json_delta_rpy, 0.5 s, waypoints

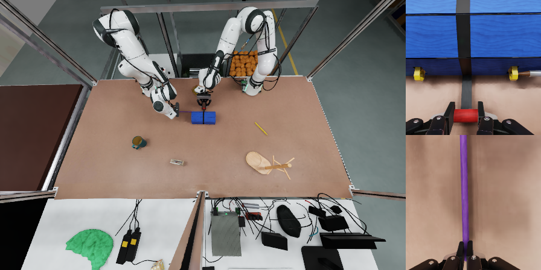R 262 -270 38, -42 3 -91, 91 -2 -42, 7. L 217 25 22, 51 -3 -86, -5 -100 0, 31. Camera 859 38 1039, -33 -2 -94, 0 100 -2

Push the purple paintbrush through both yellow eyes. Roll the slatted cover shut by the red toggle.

{"right": {"position": {"x": -1.1, "y": 6.7, "z": -4.5}, "rotation": {"roll": 0.1, "pitch": 0.3, "yaw": -0.7}, "grip": 0.00}, "left": {"rotation": {"roll": 0.1, "pitch": 0.0, "yaw": 0.0}, "grip": 0.00}}
